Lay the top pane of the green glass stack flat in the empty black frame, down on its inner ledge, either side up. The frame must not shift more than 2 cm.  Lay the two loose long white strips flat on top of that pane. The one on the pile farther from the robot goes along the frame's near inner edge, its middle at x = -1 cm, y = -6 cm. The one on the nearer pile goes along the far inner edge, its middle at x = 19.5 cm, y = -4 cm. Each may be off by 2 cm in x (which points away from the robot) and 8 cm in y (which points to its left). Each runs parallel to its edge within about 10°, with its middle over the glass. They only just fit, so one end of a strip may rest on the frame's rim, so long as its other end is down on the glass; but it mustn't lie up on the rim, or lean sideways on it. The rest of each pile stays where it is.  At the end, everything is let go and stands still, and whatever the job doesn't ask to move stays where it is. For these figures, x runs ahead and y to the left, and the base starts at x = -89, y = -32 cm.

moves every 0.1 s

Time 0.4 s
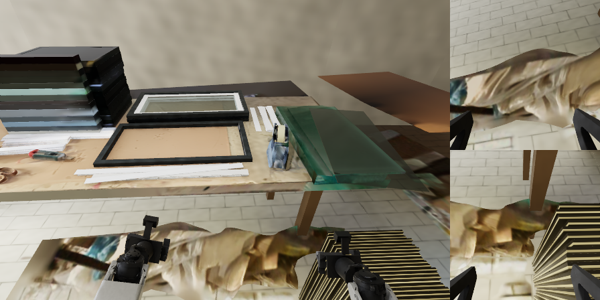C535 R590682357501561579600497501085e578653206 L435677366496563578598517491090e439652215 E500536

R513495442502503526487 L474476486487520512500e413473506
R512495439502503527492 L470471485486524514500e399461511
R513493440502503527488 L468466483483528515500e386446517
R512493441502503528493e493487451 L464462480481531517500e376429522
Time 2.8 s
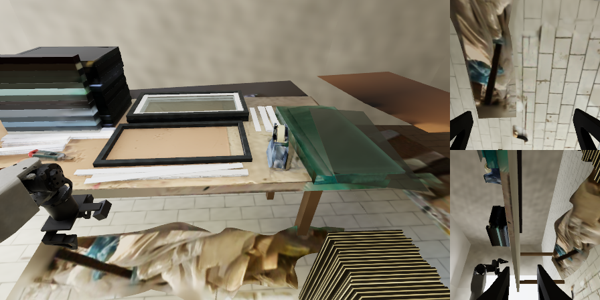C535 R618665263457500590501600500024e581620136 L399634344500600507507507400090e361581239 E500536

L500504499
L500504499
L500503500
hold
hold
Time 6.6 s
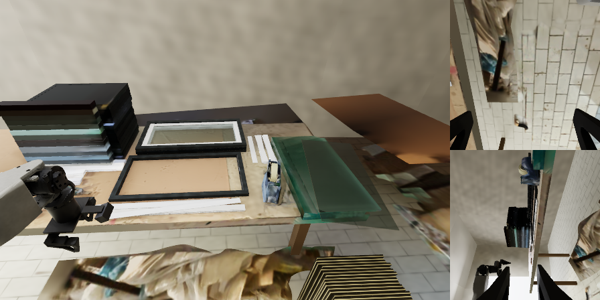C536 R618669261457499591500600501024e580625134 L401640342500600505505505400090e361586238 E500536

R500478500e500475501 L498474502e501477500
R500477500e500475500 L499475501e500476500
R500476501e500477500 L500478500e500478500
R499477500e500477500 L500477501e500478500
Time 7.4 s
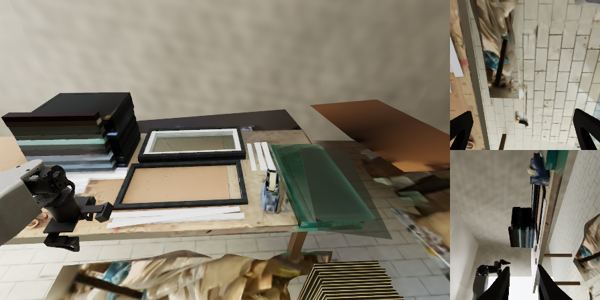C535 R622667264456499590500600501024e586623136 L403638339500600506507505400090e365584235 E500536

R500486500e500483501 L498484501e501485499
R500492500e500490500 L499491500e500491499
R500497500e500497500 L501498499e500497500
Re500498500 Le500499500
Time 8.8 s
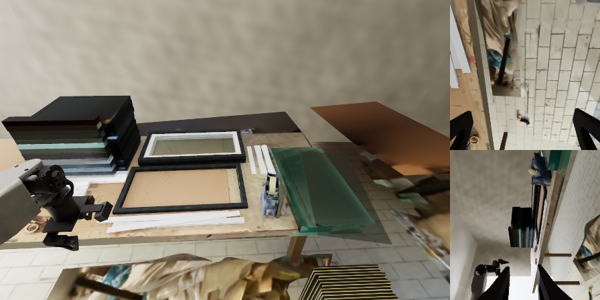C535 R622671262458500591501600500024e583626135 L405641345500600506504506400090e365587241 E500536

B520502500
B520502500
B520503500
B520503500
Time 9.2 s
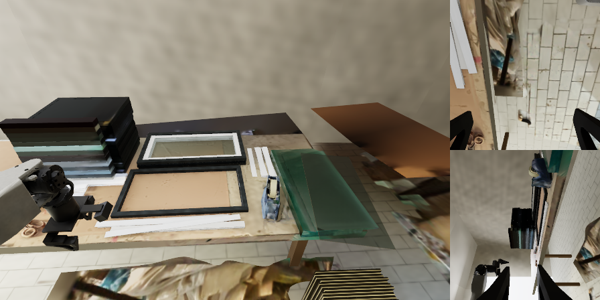C535 R622668260456500590501600500024e586624133 L404638338500600506507506400090e366584233 E500536

B520503500
B520503500
B520503500
B520503500
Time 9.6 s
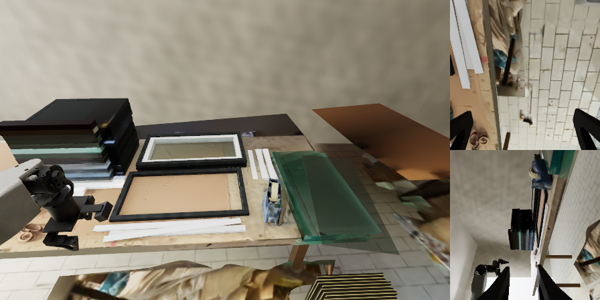C536 R617668259455500590501600500024e582624132 L398638336500600506507506400090e361584231 E500536

B520503500
B520503500
B520503500
B520503500
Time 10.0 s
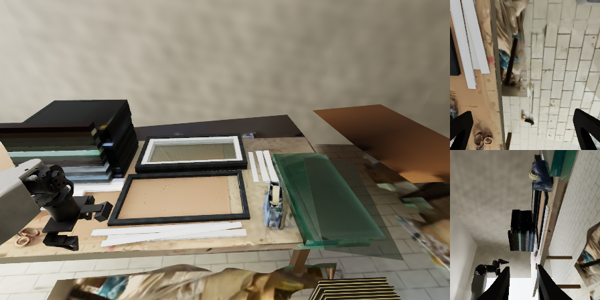C535 R620668265456500590501600500024e585624138 L401638342500600506507506400090e364584237 E500536

B520502500
B520502500
B520502500
B520503500
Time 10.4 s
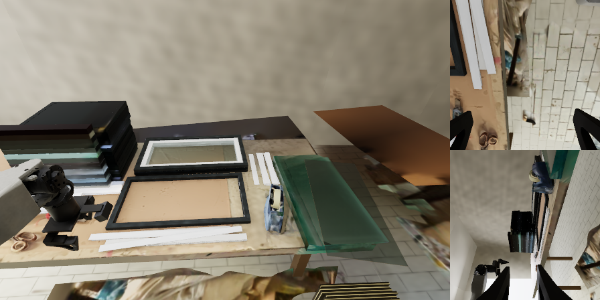C536 R620666265457500590501600500024e582622138 L401637344500600506506506400090e363583240 E500536

B520503500
B520503500
B520503500
B520503500
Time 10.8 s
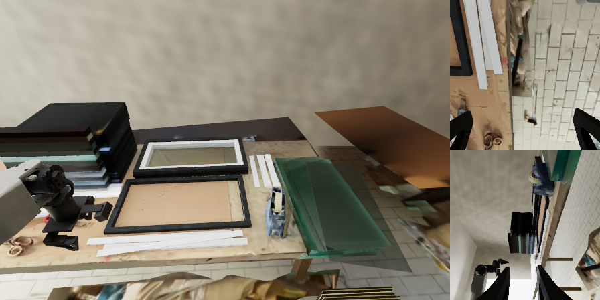C535 R618666264456500590501600500024e582621137 L400636343500600506506506400090e361582238 E500536

B520503500
B520503500
B520503500
B520503500
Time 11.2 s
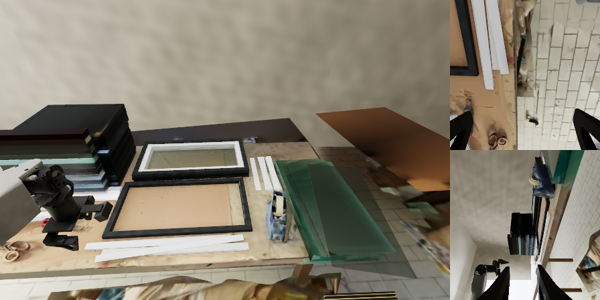C535 R618668266457500590501600500024e581624139 L400638346500600506506506400090e361584241 E500536

B520503500
B520503500
B520503500
B520503500
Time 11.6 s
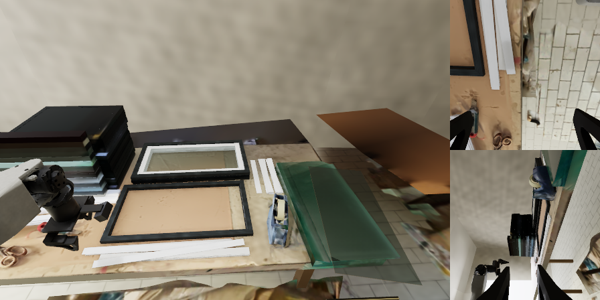C535 R621669264456500590501600500024e584624137 L402639343500600506506506400090e364585238 E500536

B520502500
B520502500
B520502500
B520503500
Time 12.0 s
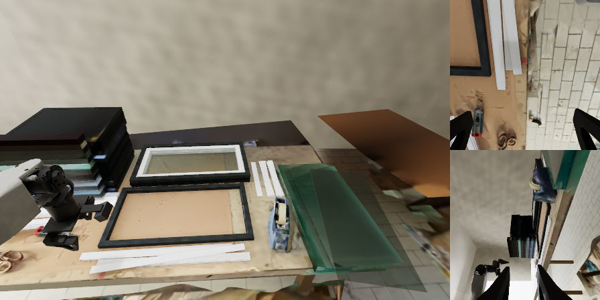C536 R620671263456500590501600500024e583627136 L401641341500600506507506400090e363587236 E500536

B520503500
B520503500
B520503500
B520503500
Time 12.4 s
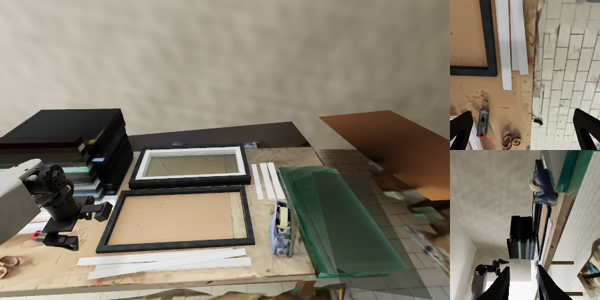C536 R620667264457500590501600500024e582623137 L402638344500600506506506400090e363583240 E500536

B520503500
B520503500
B520503500
B520503500
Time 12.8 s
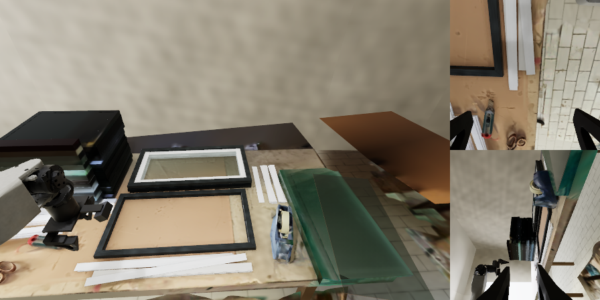C536 R620668265456500590501600500024e584624138 L402638344500600506506506400090e364584239 E500536

B520503500
B520503500
B520503500
B520503500
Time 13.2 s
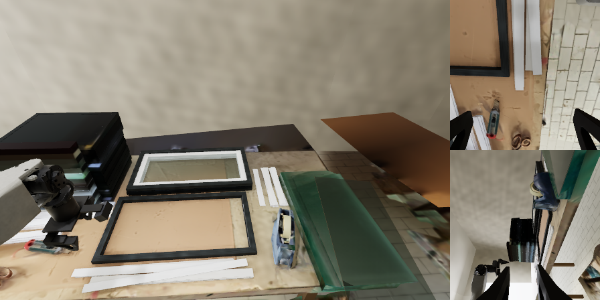C535 R620669262457500590501600500024e583624135 L402639342500600506506506400090e363585237 E500536

B520502500
B520502500
B520502500
B520503500
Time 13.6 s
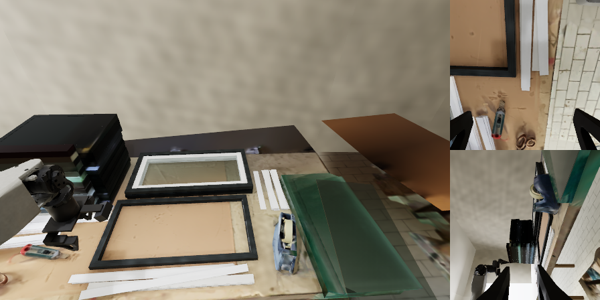C535 R622666265456500590501600500024e585621138 L403636343500600506507506400090e365582238 E500536

B520503500
B520503500
B520503500
B520503500
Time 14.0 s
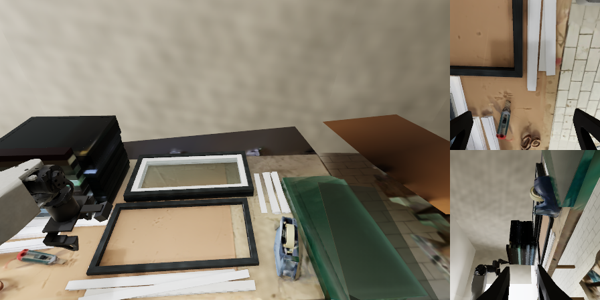C535 R621667264456500590501600500024e586622137 L402637341500600506507506400090e365583236 E500536

B521503500
B521503500
B521503500
B520503500
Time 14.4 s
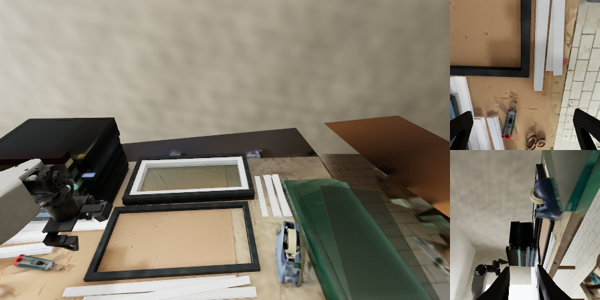C536 R621667262457500590501600500024e584623135 L403637342500600506506506400090e364583237 E500536

B520503500
B520503500
B520503500
B520503500
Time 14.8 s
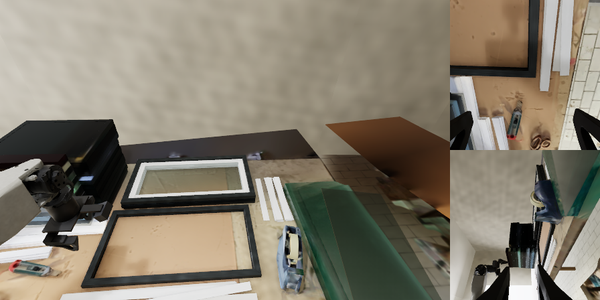C536 R622669265456500590501600500024e586625138 L403639343500600506507506400090e366585238 E500536

B520502500
B520502500
B520502500
B520503500
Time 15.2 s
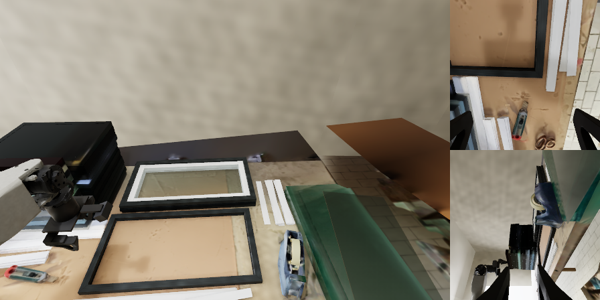C536 R619668262456500590501600500024e582623135 L401638341500600506506506400090e362584237 E500536

B520503500
B520503500
B520503500
B520503500
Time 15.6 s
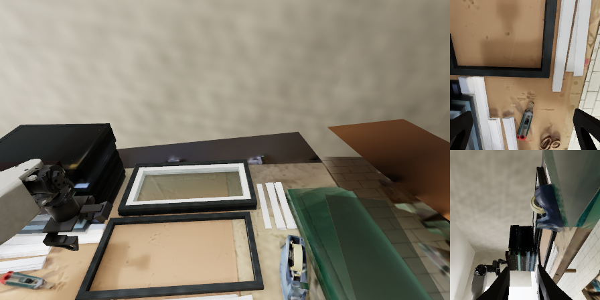C536 R618667263457500590501600500024e581623136 L400637343500600506506506400090e362583238 E500536

B520503500
B520503500
B520503500
B520503500
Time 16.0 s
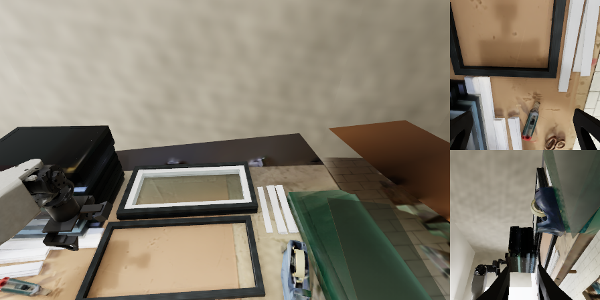C536 R623668262456500590501600500024e586624135 L405638341500600506506506400090e366584236 E500536

B520503500
B520503500
B515502500
B510502500
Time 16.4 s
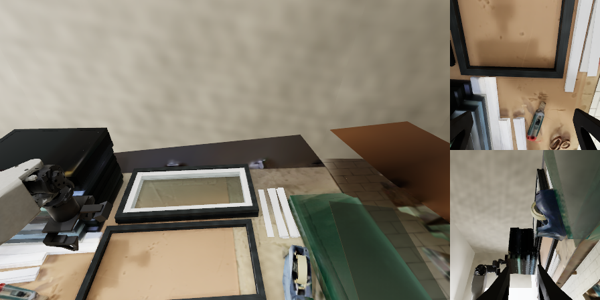C536 R619668257457500590501600500024e581624130 L400639337500600506506506400090e362585232 E500536

B506502500
hold
hold
hold
hold
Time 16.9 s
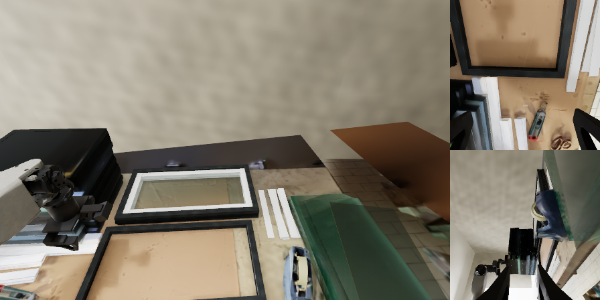C536 R619668257457500590501600500024e581624130 L400639337500600506506506400090e362585232 E500538

E500593
E500593
E500547
E500506
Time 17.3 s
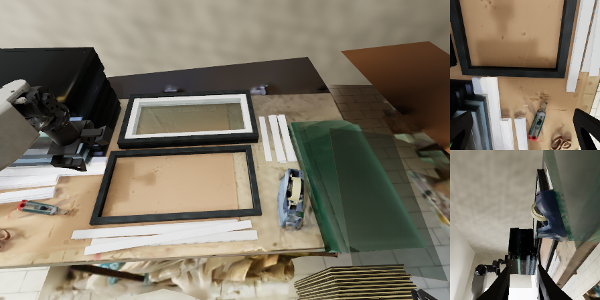C554 R622667264457500590501600500024e584622138 L404637345500600506506506400090e365583240 E500554

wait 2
R501502500500502500500
R502505500500504500500
R505513500500508500500e500496497
R508519501500511500500e497497498
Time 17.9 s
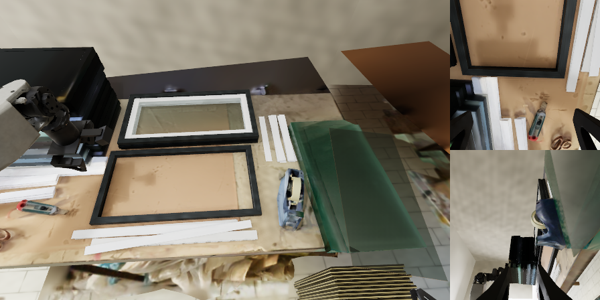C554 R623668265463498593501600502024e582623138 L404637345500600506506506400090e365583240 E500554

R509526499498513500500
R513527499499517500500
R510526501500517501500
R506523501500513502500e482508508
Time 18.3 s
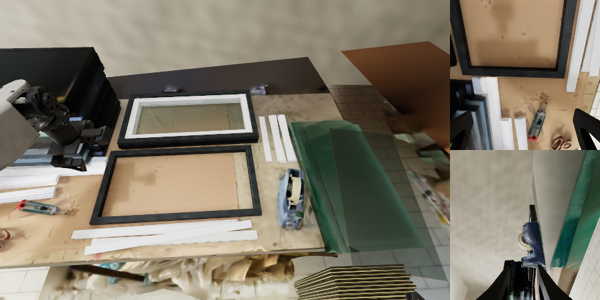C554 R627680264485500599501600501024e574626140 L404637345500600506506506400090e365583240 E500554

R506517501500511501500e491504505
R505509501500506500500
R505507500500505500500
R504508501500505500500
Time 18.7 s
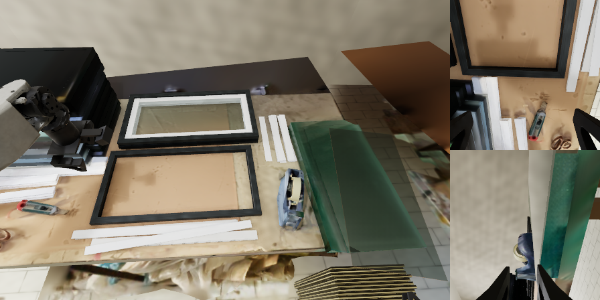C554 R629685265493500600501600500024e572627141 L404637345500600506506506400090e365583240 E500554

R504508501500506500500
R504507500500505500500
R504507500500505500500
R503504500500503500500
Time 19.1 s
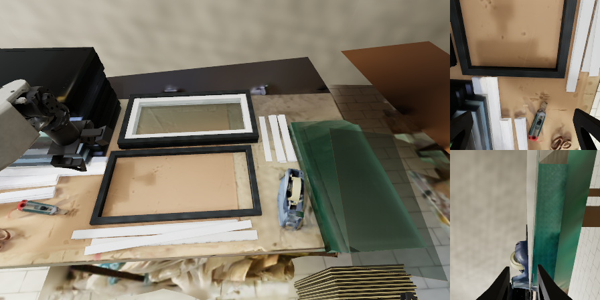C554 R630688265500499600501600501024e568629143 L404637345500600506506506400090e365583240 E500554

R503504500500503500500
R504505500500504500500
R503505500500503501500
R501502500e502498499
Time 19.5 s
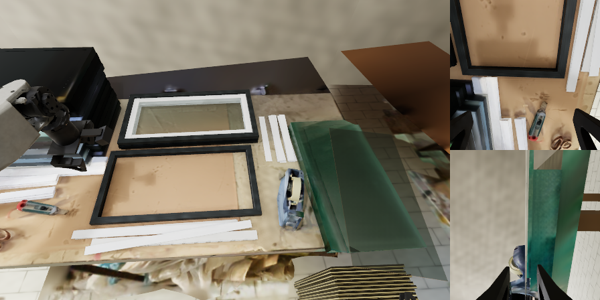C554 R631690265504499600501600501024e567630145 L404637345500600506506506400090e365583240 E500554

Re504497498
hold
hold
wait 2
R501499504499501499500
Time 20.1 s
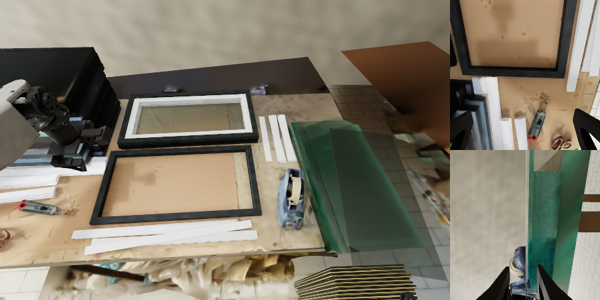C554 R631690265504499600501600501024e567630145 L404637345500600506506506400090e365583240 E500554

R501500509499502499500
R500499521500504500500
R500498531501505500500
R500495537502505500500
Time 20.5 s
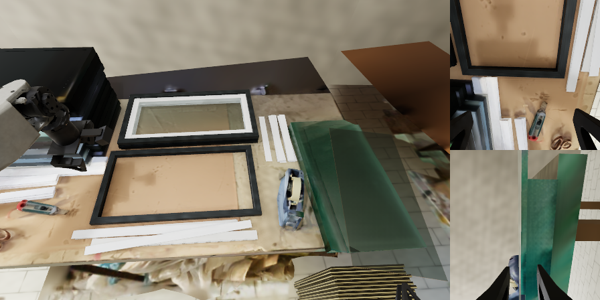C554 R632692272510501600502600498024e566633149 L404637345500600506506506400090e365583240 E500554

R501495538502504500500e506512517
R503495535501503500500e512510514
R504496532500501500500
R508495523
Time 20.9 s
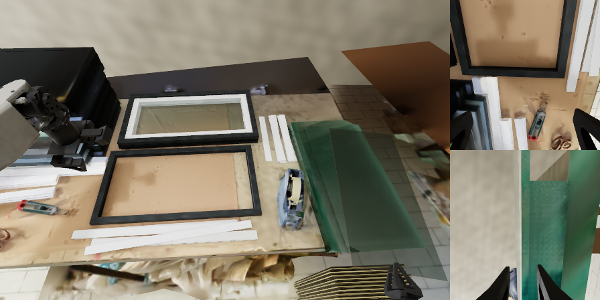C554 R633691285514501599501600499024e568638154 L404637345500600506506506400090e365583240 E500554

R504496520
R502498512e513501503
R502498507e515498498
R501499503500500499475
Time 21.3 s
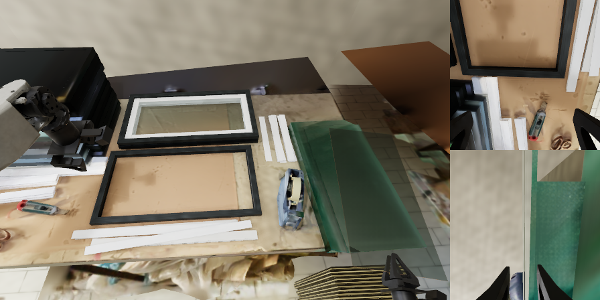C554 R633690290514500599501600500017e571639156 L404637345500600506506506400090e365583240 E500554

R502499500500501499475
R500499500500501500490
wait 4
R500498500501500499498
R500496500503500499498e508497498
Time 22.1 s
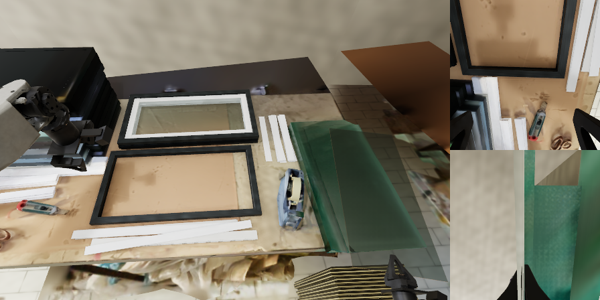C554 R634691289515500599501600500002e572639156 L404637345500600506506506400090e365583240 E500554

R500494500504500499498e510497497
R502492500505499499498
R501491500506499499497
R501488501508499499497
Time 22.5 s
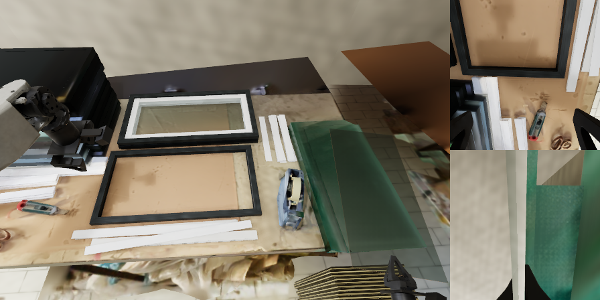C554 R633691289515495599502600505003e574639156 L404637345500600506506506400090e365583240 E500554

R500486501509499499497
R501480503508499499497
R502473503509498499497
R503462504509496499497e512494494
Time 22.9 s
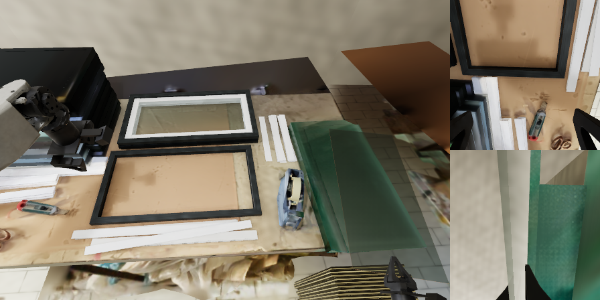C554 R633690288514493599503600507003e574638156 L404637345500600506506506400090e365583240 E500554

R505452505510496499497e513492491
R507440507510495500497
R507432508511495500496
R508428508512494500496
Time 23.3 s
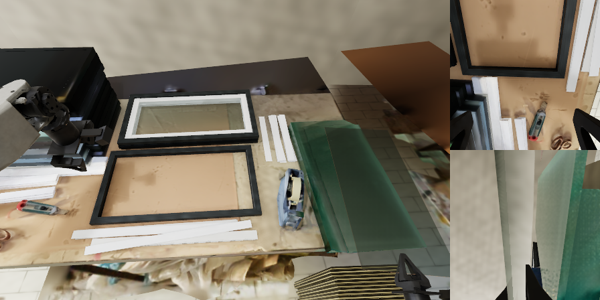C554 R634681288508495600503600505004e578635152 L404637345500600506506506400090e365583240 E500554

R507430508513494501496
R506437507512496501496e500499500
R504444507511496501496e494502503
R502454506511498501496
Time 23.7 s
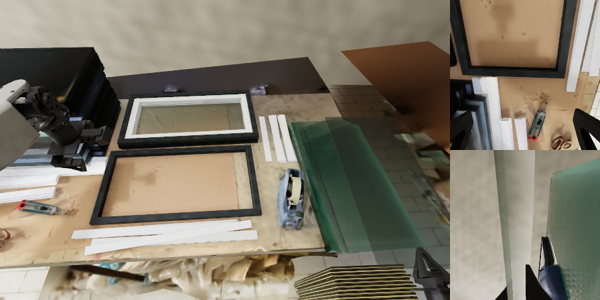C554 R637666290502493600503600507004e580634150 L404637345500600506506506400090e365583240 E500554

R499461506511498502496
R501465505510499502496
R502466504511499502496
R501467504511499502496
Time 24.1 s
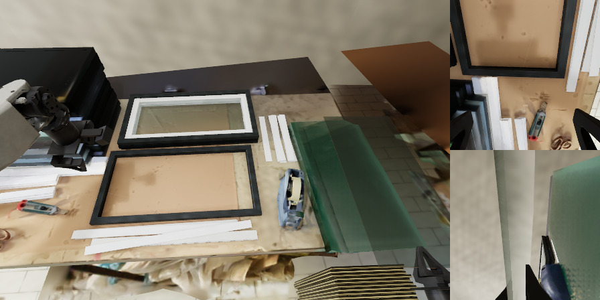C554 R637665290501494600503600506004e579634150 L404637345500600506506506400090e365583240 E500554

R502467504511500501496
R502468504511500501496e499502504
R501468504511499502496
R501473503510500502495
R500483502506500500495
